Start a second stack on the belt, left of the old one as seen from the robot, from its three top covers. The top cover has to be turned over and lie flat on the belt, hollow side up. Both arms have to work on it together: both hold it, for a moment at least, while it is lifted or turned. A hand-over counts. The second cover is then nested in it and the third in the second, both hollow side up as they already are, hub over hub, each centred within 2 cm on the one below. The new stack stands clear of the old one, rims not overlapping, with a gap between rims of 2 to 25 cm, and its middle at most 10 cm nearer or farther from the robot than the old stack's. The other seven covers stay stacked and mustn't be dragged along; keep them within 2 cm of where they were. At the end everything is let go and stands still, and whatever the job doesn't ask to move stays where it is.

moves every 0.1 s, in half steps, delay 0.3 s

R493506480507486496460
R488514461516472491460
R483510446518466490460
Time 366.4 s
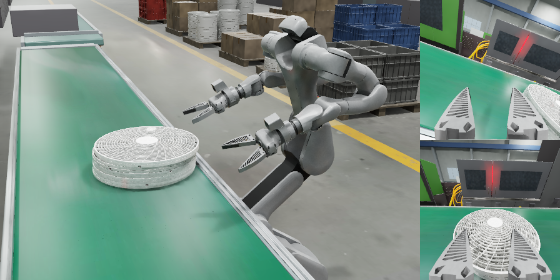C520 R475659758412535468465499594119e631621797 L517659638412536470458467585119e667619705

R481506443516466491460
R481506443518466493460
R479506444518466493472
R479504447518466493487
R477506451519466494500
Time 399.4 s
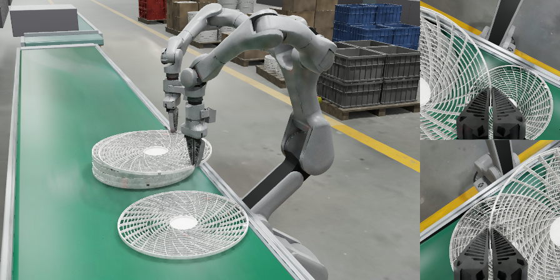C520 R461679760499600499475499403006e504565828 L488680668499600501573501431006e545538636

R528504440 L524498432e542508451
R529504439 L524496432e542510451
R530506440e470482446 L527498433
R529506439 L526498431
R526504438 L524496430
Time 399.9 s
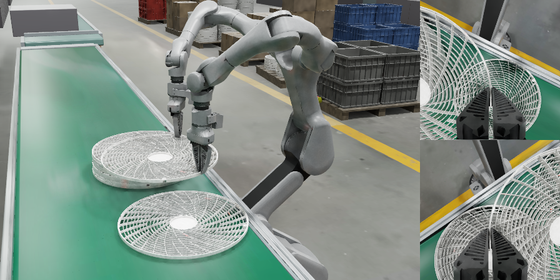C520 R467678744499600499475499403006e497561818 L494679651499600501573501431006e554538625

R529504439 L523496431
R529506439 L523496431
R529506439 L521496429e544516465
R528506440 L520496431e545518467
R528506440 L523498431
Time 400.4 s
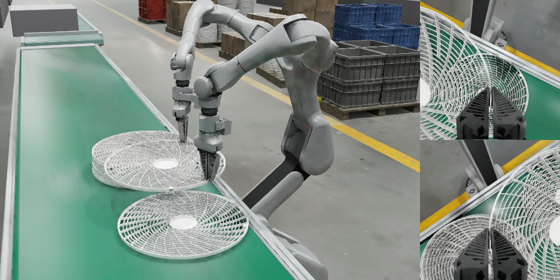C520 R473678727499600499475499403006e491558804 L501680634499600501573501431006e564540617

R529506439 L524498430
R529506439 L521496429
R529506439 L521496429
R529508439 L521498429e539524478
R529510439 L521502429e537528476
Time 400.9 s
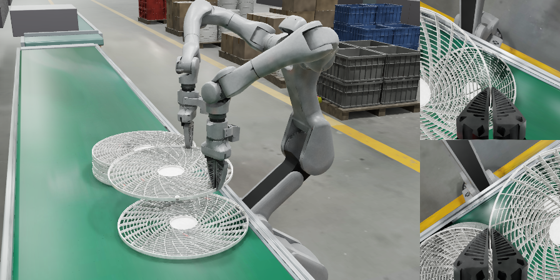C520 R480679710499600499476499403006e486559789 L507680618499600501573501431006e573544610

R530518443 L527514433
R530526443e495536441 L525520434
R530538449e496544443 L522532439
R526550454 L522544445
R522558461 L521554453
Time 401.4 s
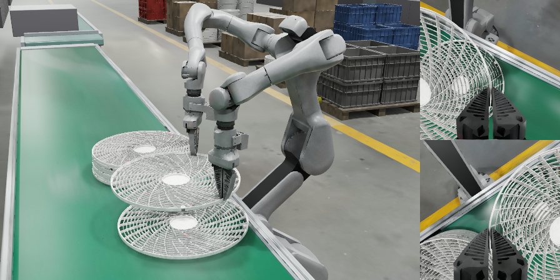C520 R486681693499600499475499403006e485563773 L513681601499600501572502431006e579550606

R520562468 L518558459e492534491
R518566472 L516562463
R517564477 L518562472
R514544488 L513540481
R507536496 L504532489
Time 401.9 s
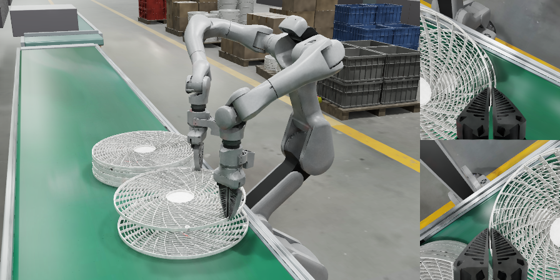C520 R490692684499600499475499403006e485573762 L516693591498600501572502431006e578556605

R502538499 L498532491
R501536502 L499532493
R503530503 L499526493
R504522502e501524502 L499518493
R503520500e501522502 L498514494
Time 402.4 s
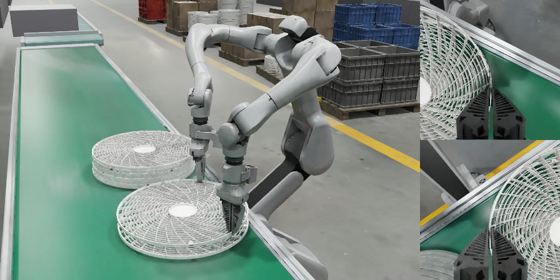C520 R491704681499600499475499403006e486581758 L518704588499600501573502431006e574561604

R503516503 L495512494
R501514504 L495510494
R501514502 L495510494
R501514502 L496510493
R501514502 L496510493
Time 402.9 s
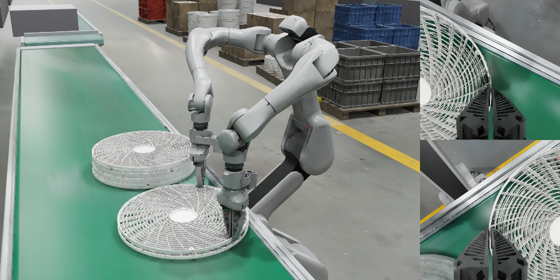C520 R492708681500600499475499403006e486585757 L519708588499600502573502431006e572564604

R501512502 L496506493
R501508502 L496502493
R503504503 L495498494
R503502503 L495498494
R503502503 L496498495
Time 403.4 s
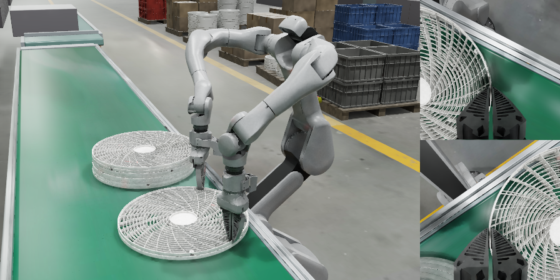C520 R492710681499600499475499403006e487586757 L519710588499600501573502431006e571565604

R503502503 L499500496
R503502503 L499500496
R503502503 L499500496
R503502503 L499500496
R503502503 L499500496
R503502503 L499500496
R503502503 L499500496
R503502503 L499500496
R503502503 L499498496
R503502503500500500514 L499498496498500501514
R503502503500500500508 L499500496498500501508
R500502503500500500505 L499500498500500500506
L501500510
L501500510
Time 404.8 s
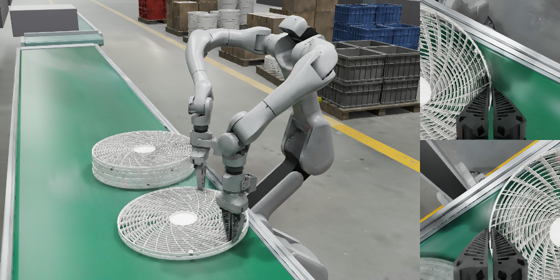C520 R492710681500600500475499403014e487586757 L518710586498600499573501431014e571565604

L501500507
R499484498 L500484506
R499468498 L500468506
R491446511500498500500 L491464521
R485436526500496500500 L484466540
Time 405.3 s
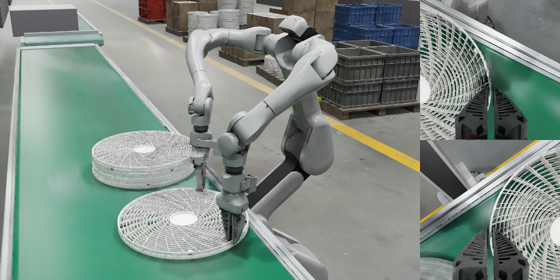C520 R492710682500600500476500403013e486585758 L518709587499600500573501431014e571564604

R485432529 L478468545498502501500
R483434533499496498500 L478466548
R481434537499494498500 L476464552
R482442534 L478468545
R475448545500496500500 L473464552
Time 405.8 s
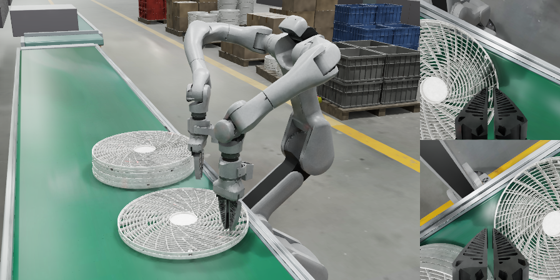C520 R489696688499600500479500402013e484576765 L515701596499600500572501430014e574559605

R470448560500494500500 L466454565
R467458560 L466454565500504500500e497486505
R470470554500496500500 L468460558e494490505
R477482541 L488480544
R477488541 L483480545
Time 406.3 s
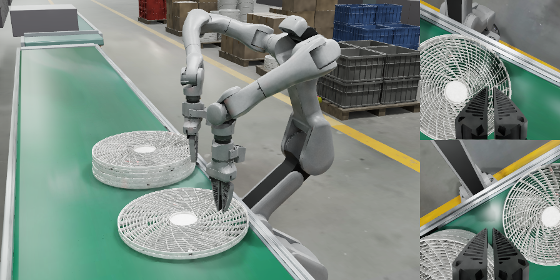C520 R483684701500600500483500402013e484566779 L507690611499600500571501430014e573554606

R475492550498498501500 L476476555
R483492535 L480482541
R480494535497498500500 L480484541
R473498549 L474482556
R482496531 L484490537
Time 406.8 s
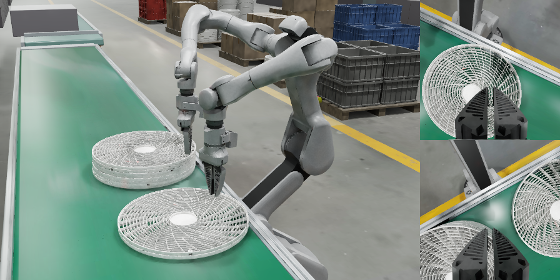C520 R477682713500600500484500401013e485564791 L503685624499600501571501430014e570551608

R483494530500498500500 L487496534498502501500
R476496549500496500500 L479494549e465480527
R470496560 L477496559e456480532
R468494558497498500500 L474496553497504500500
R468494558 L474500556
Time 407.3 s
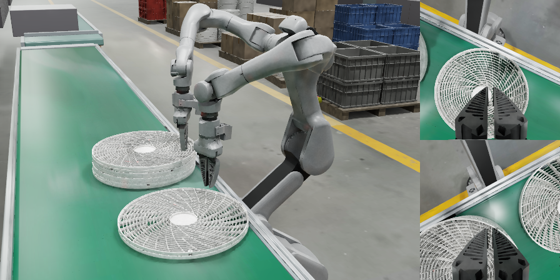C520 R472683724500600501486501401013e488563801 L498682636499600501571501430014e564549612

R468494558498498501500 L478504555
R465494558 L479506552
R467494560500498500500 L479504552
R467496560 L479504552
R468496558500498500500 L479504552
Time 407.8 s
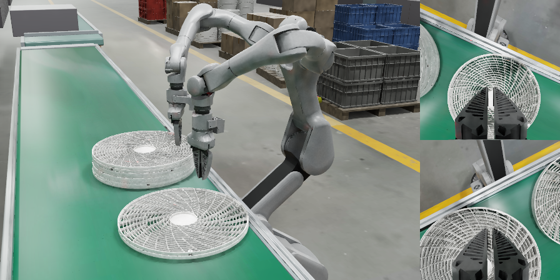C520 R464683740500600500488500401013e493565813 L492681650499600500570501428014e554546620

R468496558 L479506552500502500500
R468496561498498501500 L479506552
R468496561 L477504553
R468494558497498500500e518502521 L477504553
R467496557e514502517 L479504552
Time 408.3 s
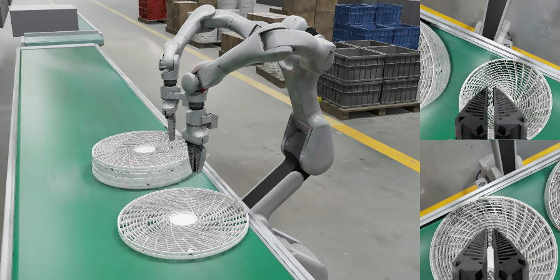C520 R457683756500600501490501400013e498567821 L486682664499600500569501428014e546546627

R464494557498496501500 L479504552e466500547
R468496558 L479504552499502498500e468500548
R471496559 L475504550
R470496560499498498500 L476504555
R470498560 L478504555
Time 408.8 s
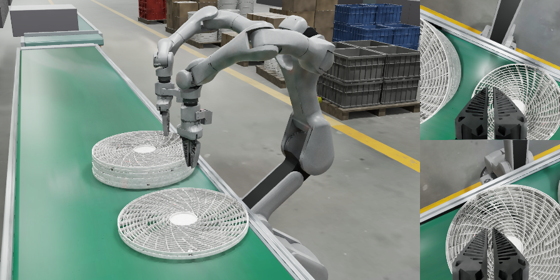C520 R449683772500600500492500400013e502569826 L481682678499600500569501427014e538547637

R471500561 L477504553
R472500560500498500500e504522507 L477504553500502500500
R472500560e501524504 L478504555
R479506565499498498500 L480504554
R489504536 L487504532e490498540
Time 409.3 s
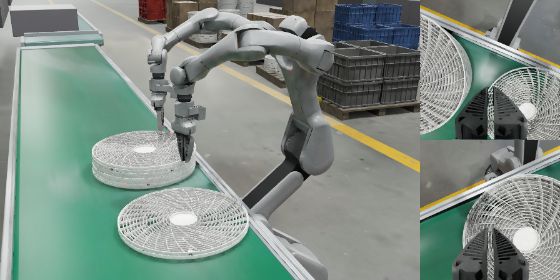C520 R440682788499600500494500400013e503571828 L474682691499600500568501427014e532549647

R491502529 L491504529e491496539
R483498533 L483498533
R483500535 L483500535
R491500518 L491502521
R494500515500498500500 L494502518
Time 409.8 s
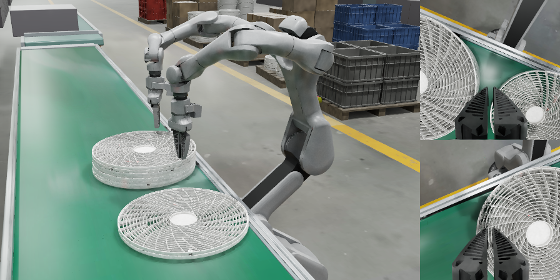C520 R436683800500600500495500400013e502575828 L471683701499600500568501426014e528551657

R490498516 L494502518e498496528
R493498516 L494502518e497496531
R495500512 L489498515
R495500510499498498500 L492498512
R495498507 L496500511
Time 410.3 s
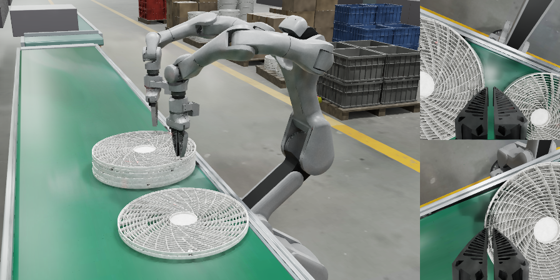C520 R433683805499600500495500400013e501576826 L469683706499600500568501427014e527552662

R496498508 L499500511
R496498508 L498502510500502500500
R498500507 L496502511e501496523
R498500501e494488492 L498500507e501492523
Re495486494 L495496504
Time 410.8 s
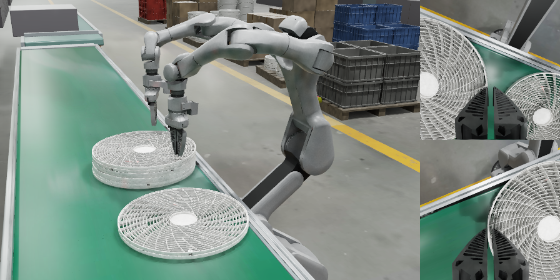C520 R432683808500600500496500400013e500576825 L468683708499600500568501426014e527552665

R488488495 L496498501
R492492496
R496496498
R496496498
R496498498
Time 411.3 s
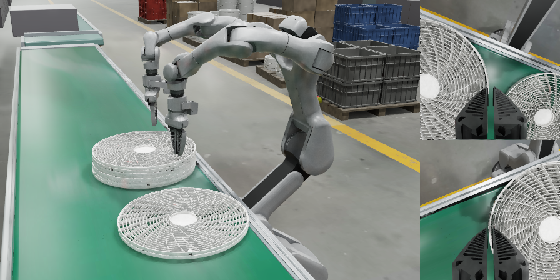C520 R432684809500600500496500400013e499575824 L468683710499600500567501426014e527551668

hold
hold
hold
hold
R524516498500514500500 L506516516500490500500
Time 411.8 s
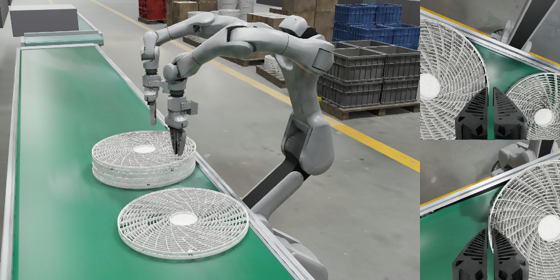C520 R431683808500600500496500400013e500575825 L467683709499600500567501426014e526552668

R547530497500528500500 L512534532502482499500
R538532492498526501500 L513542528502486499500
R521530488497520503500 L508538519500492500500
R511530491497510500500 L505534509
R505528493 L503532503
R502518496500502500487 L500518500500500500486
R500508500501502502487 L500508497500500500486
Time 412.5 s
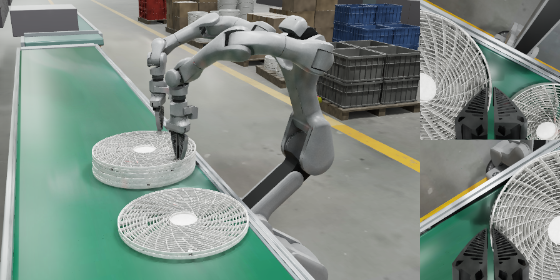C520 R439691808500600501480501402013e507577832 L469690715499600501574501433014e525555671

R500502500500500500495 L499502496500500500495
R500500500500500500495 L497502497500500500495
R503500500500500500495 L497502497498500501495
L497502497
L497502497
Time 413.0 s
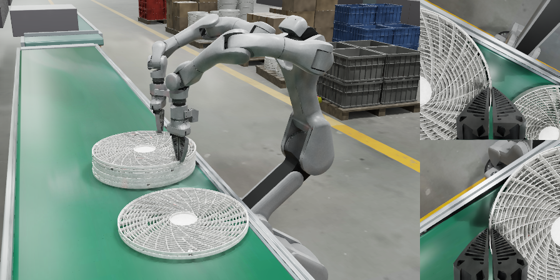C520 R439694808500600500478500402005e507578832 L469693715500600501574501433005e525557672

R502496499 L497496497
R502490499 L496488495
R501476502 L497474497
R503464500 L497462497
R503452500 L497450497
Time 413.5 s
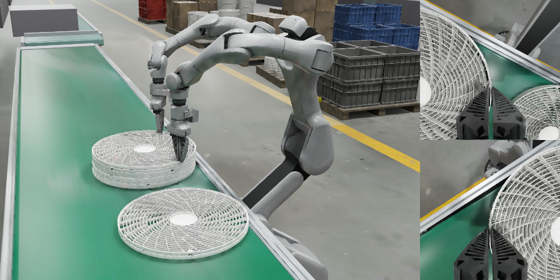C520 R439693808499600500478500402005e507577832 L469693715499600501574501433005e525556672

R502442499 L496442495
R502462499 L496462495
R502486499 L496486495
R506500500 L500496497
R506500500 L500496497
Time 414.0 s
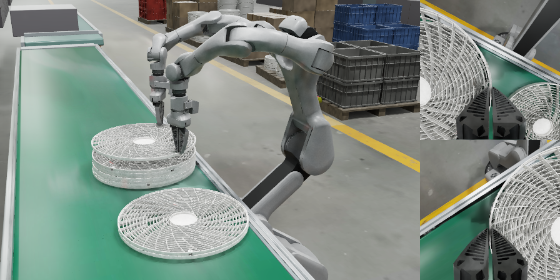C520 R439682808499600500478500402005e508575833 L469683715499600501574501433005e527551671

R506500500 L500496497
hold
hold
hold
hold
R503500495 L502500493
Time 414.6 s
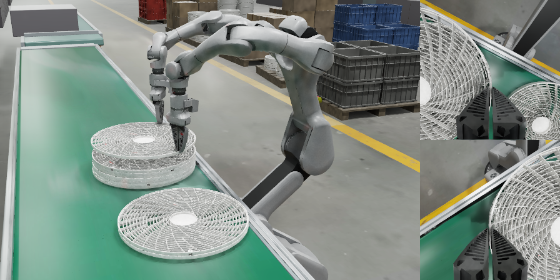C520 R439682808500600500478500402005e509574833 L469682715499600501574501433005e527550670

R505500488 L504500486
R507500471 L508500469
R512500458 L512502456
R516498445 L516500442
R518498438 L518500435
R520498434 L521498432
R521498435 L521498432
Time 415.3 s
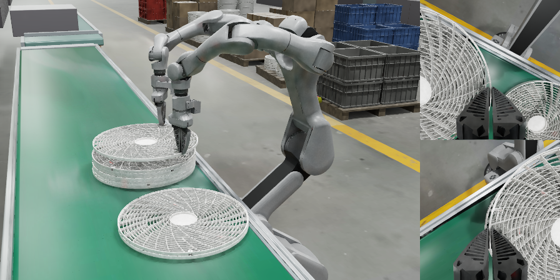C520 R443683800501600500479500402006e509574834 L473682707499600501574501433005e529547664

R521498435 L521498432
R521498435 L522500434
R519498436 L522498434
R518498435 L521498432e524496445
R521500435 L522500434e526498441
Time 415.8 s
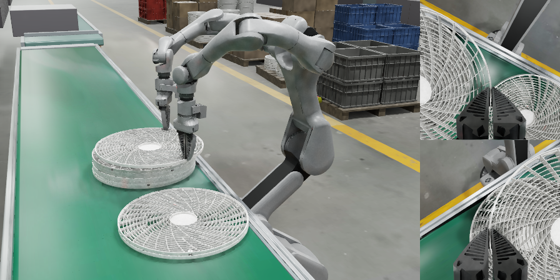C520 R450683783501600500479500402006e509572833 L479682690499600501574501433005e534543652

R522500437 L527502435
R524500435 L527500433
R522502437 L524498432
R522502437e474474467 L524498435
R522504437e473474465 L524500435
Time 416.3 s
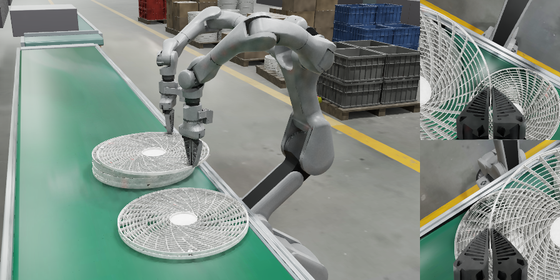C520 R456682767500600500479500402006e504568828 L485682674499600501574501433005e540541639

R521502438 L522500434e535506452
R522502437 L522498434e537508451
R525504437 L528500434
R525504437 L527500433
R522504437 L524500432
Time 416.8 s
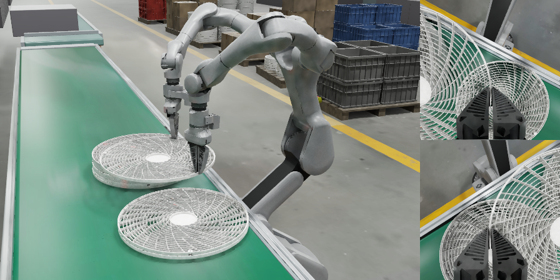C520 R462682750500600500479500402006e498564820 L491682658499600501574501433005e549540629

R522504437 L524500432
R525506437 L524498432
R525506437 L523498431
R524506438 L521498432e543518464
R524506438 L521498432e543520464
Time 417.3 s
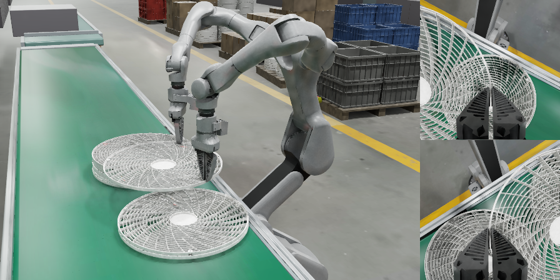C520 R469682734500600500479500402006e492562809 L498683641499600501574501433005e559541620

R525506437 L524500432
R525504437 L524500432
R524504435 L523498431
R524504435 L523498431
R524506435 L523500431e539526475
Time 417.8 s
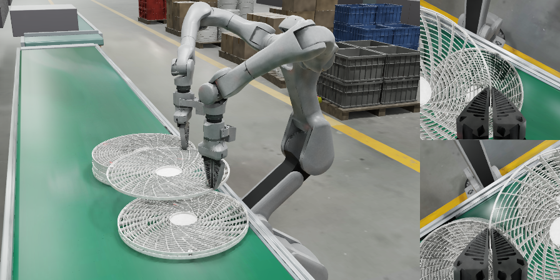C520 R475682718500600500479500402006e487562795 L505682625499600501574501433005e569544612

R524506435 L523500431e539530475
R525510437 L527508433
R526512438 L527510433
R528520440 L528518434
R526528441 L525524434
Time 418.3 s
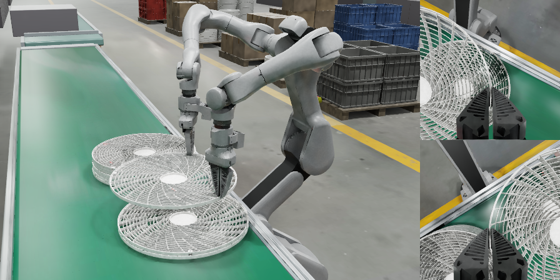C520 R481682701500600500479500402006e485564780 L510682608499600501574502433005e577548607

R526540447 L525536442e505534488
R524548451 L524546445e498536488
R523556459 L525558455
R518556466 L520556462
R510538478 L515538474
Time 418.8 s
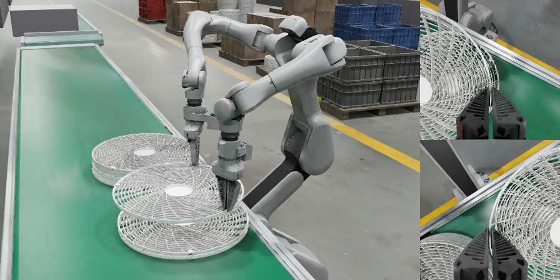C520 R486688688499600500479500402006e485569767 L515688595498600501574502433005e580553605

R504534489 L508534485
R499536493 L502534490
R499536496 L504534492
R499530496e500530500 L504528492
R499522496e500526500 L501520492
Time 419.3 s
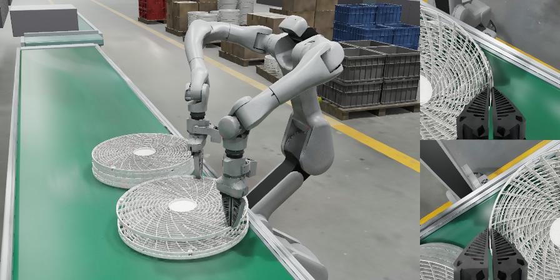C520 R490698682500600500479500402006e485577760 L518699589498600501574502433006e577559604

R499518498 L499516493
R496514498 L498514494
R497514497 L499514493
R497514497 L499512493
R497514497 L499512493
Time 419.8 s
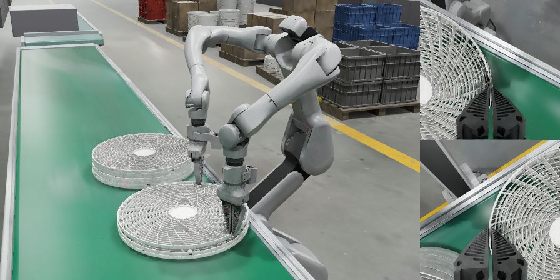C520 R490704682500600500479500402006e486582759 L519704589499600501574502433006e574561604

R497514497 L498512494
R497510497 L498508494
R497504497 L499504493
R496504498 L498502494
R496504498 L498502494
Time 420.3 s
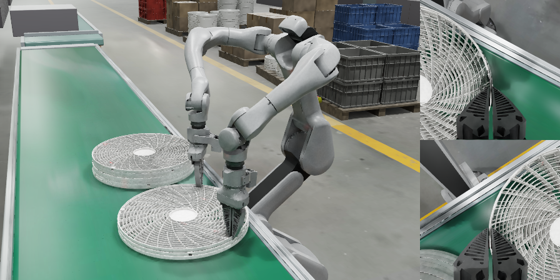C520 R490707682500600500479500402006e486584758 L519707589499600501574502433006e573562604

R496502498 L498500494
R496502498 L498500494
R496502498 L498500494
L499500496
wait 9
R500500500500500500514 L502500496499500498514
R500500500500500500508 L500500497499500498508
R500500500500500500506 L502502499500500500506
L502502509
